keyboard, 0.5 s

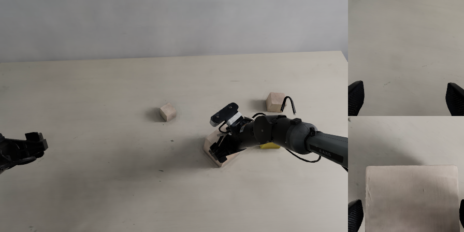R 150 655 319, -26 92 30, 78 1 63, 98. L -354 508 247, -16 72 68, 97 0 24, 86. Camera 726, 0 85 53, 100 0 0

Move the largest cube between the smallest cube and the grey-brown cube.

R> a1 f4 w1 x41 L> x1
